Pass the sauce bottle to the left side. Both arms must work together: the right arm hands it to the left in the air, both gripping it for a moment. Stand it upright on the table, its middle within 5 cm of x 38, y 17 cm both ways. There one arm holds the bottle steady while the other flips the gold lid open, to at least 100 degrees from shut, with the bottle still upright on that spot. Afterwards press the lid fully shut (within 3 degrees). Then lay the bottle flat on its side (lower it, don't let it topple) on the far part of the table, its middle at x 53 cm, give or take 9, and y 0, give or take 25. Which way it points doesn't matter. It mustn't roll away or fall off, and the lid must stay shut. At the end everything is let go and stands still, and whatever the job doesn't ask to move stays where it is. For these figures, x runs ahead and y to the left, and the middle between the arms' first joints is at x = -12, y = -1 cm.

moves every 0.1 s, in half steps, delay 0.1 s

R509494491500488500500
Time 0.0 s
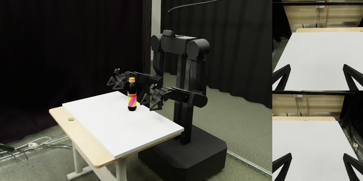C520 R450644668421535449445497583099e539655744 L514643572422535448444499583099e616656629

R517488483500474500500 L503504500
R525480481500460503500 L501504498
R533470474499450504500 L501504498
R536468474501448506500 L501504498
R535470471501448506500
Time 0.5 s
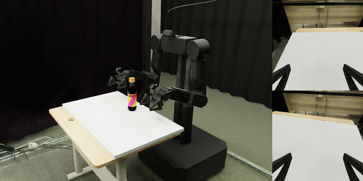C520 R458642662447536423418500557099e530650754 L514643572422535448444499583099e616656629

R530468467499448504500
R527474468500448503500
R526484470504450501500
R525486468504450501500
R526484467502448501500
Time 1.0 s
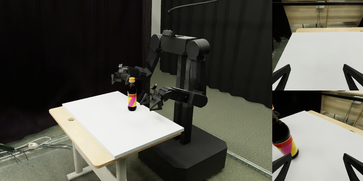C520 R470633653491534406400499510099e511641761 L514643572422535448444499583099e616656629

R522486469503450500500
R521488470503450500500
R522486469503450500500
R520486468504450498500
R523486467503450500500
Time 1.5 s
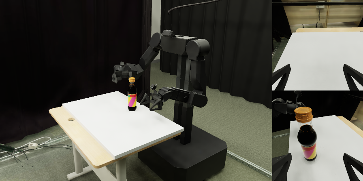C520 R481627646538533413408499460099e491630754 L514643572422535448444499583099e616656629

R512492472504462501500
R507496476504470498500
R505498482504480498500
R501500484503488500500
R502498490500494497500
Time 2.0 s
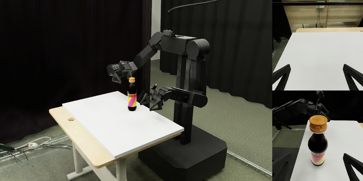C520 R485625642558535427422499438099e479622745 L514643572422535448444499583099e616656629

R499498492
R500498493
R499498494
R500498493
R500498493
R499498494
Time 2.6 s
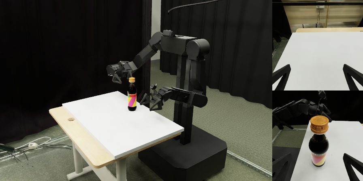C520 R485625641559535427422500437099e478621744 L514643572422535448444499583099e616656629

R498498496
hold
hold
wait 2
R510490482500496500500
R520482465500492500500
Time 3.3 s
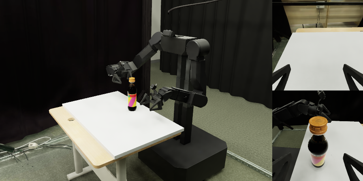C520 R485625640560535428423501437099e477621741 L514643572422535448444499583099e616656629

R537480448499488502485
R546486442499488502485
R543496452500488500479
R532500464500492500487
R517504480502498501482
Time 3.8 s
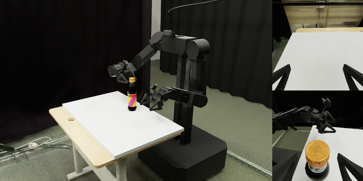C520 R495621628567533433429500429070e475621730 L514643572422535448444499583099e616656629

R511504488502500501489
R506504495500500503460
R504504498500500503460
R500502500500500503460
R500502500500500503460
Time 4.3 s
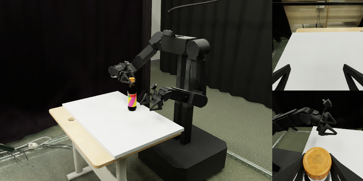C520 R496621626567534434429501429043e476622728 L514643572422535448444499583099e616656629

R500502500500500503460
R500502500500500503460
hold
hold
hold
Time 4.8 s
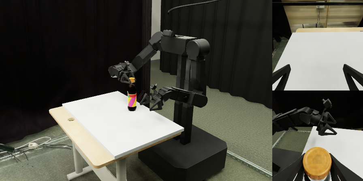C520 R496621626567534434429500429043e475622727 L514643572422535448444499583099e618656629

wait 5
R498490499 L498498520497508505500
R498478496 L496494541494518508500
R496454488498508499490 L500498570494530513500
R495432482497514498490 L500490588490536518500
R494428477492526501490 L492490592492536519500
R496422468484538501490 L481486589493538520500
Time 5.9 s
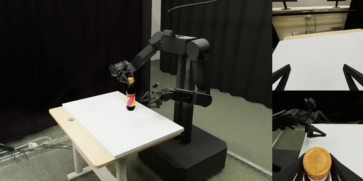C520 R492620621555542428419505441043e476622727 L512641587408519467466500594099e625655628

R501428467481544499490 L469488586496538519500
R516438467481540496490 L464494580496538519500
R520446468483538500490 L463500564500530514500
R513444468483540500490 L466500545500522510500
R509438470481542499490 L473490528500516510500
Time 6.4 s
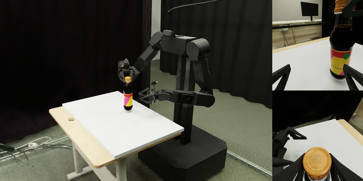C520 R487616612515543411401501484043e484631724 L504638606400502495495500600099e627653625

R513444468481542499490 L482496519501510506500
R518446474483532500490 L491498506
R520450478484522499490 L493496503
R519456484484514501490 L494494501
R518462488487508501490 L494494501
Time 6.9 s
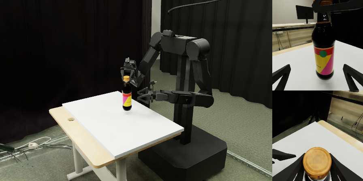C520 R484613606485540410401499516043e493638714 L503638608400500499499500600099e625654623

R519466494488502499490 L494496501
R519464497487498501490 L496496502
R518464498487496501490
R517464500487496501490
R517462500487496501490
